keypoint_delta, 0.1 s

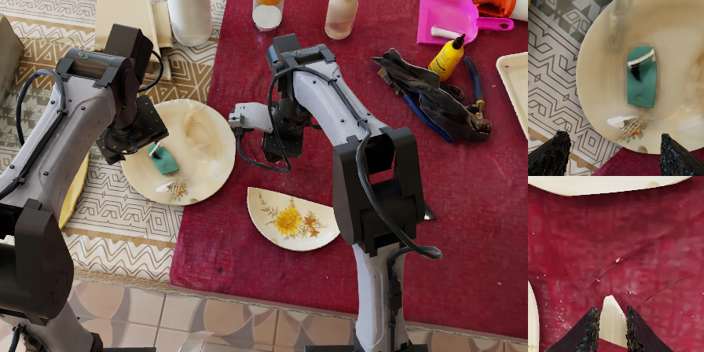R 61 869 393, -19 97 -14, 11 17 98, 20. L -174 782 363, 0 100 9, 86 -4 52, 58. Camera 903, 5 93 37, 100 -5 0

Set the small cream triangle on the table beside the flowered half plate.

R533470501485503536480492529 L513527520483504495502499484
